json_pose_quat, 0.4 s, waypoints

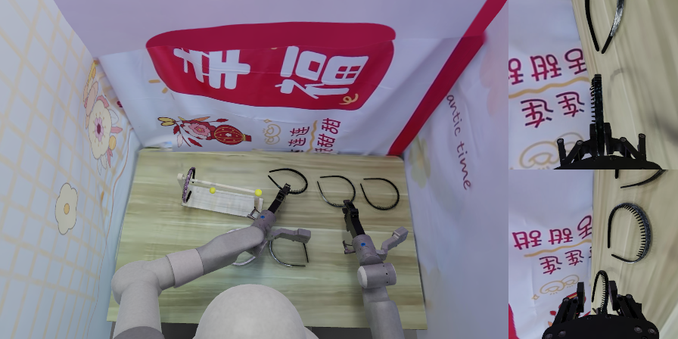R 455 -275 132, 89 14 -44, -44 -6 -90, 31. L 533 -88 66, 81 -45 -37, -33 17 -93, 9. Camera 60 4 1258, 42 2 -91, 3 -100 0
{"right": {"position": [0.455, -0.275, 0.132], "rotation": [0.403, -0.643, 0.554, -0.343], "gripper": 0.031}, "left": {"position": [0.533, -0.088, 0.066], "rotation": [0.282, -0.424, 0.711, -0.486], "gripper": 0.009}}

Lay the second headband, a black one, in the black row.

{"right": {"rotation": [0.403, -0.642, 0.555, -0.343]}, "left": {"position": [0.533, -0.090, 0.050], "rotation": [0.284, -0.420, 0.714, -0.482], "gripper": 0.031}}
